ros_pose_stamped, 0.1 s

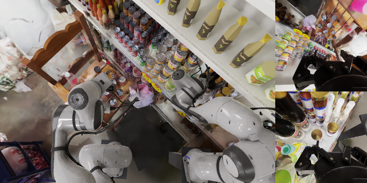R 388 -211 271, -10 -48 -87, -98 20 0, 78. L 355 333 525, 48 0 -88, 3 100 2, 89. Camera 72 133 1335, 30 2 -95, 8 -100 0
right_pose: {position: {x: 0.3884, y: -0.2105, z: 0.2705}, orientation: {x: 0.610, y: -0.751, z: 0.160, w: 0.194}}
right_gripper: {position: 0.0785}
left_pose: {position: {x: 0.3547, y: 0.3325, z: 0.5246}, orientation: {x: 0.018, y: 0.968, z: 0.006, w: 0.249}}
left_gripper: {position: 0.0888}

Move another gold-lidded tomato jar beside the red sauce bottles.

right_pose: {position: {x: 0.4160, y: -0.2238, z: 0.2617}, orientation: {x: 0.646, y: -0.720, z: 0.170, w: 0.186}}
right_gripper: {position: 0.0780}
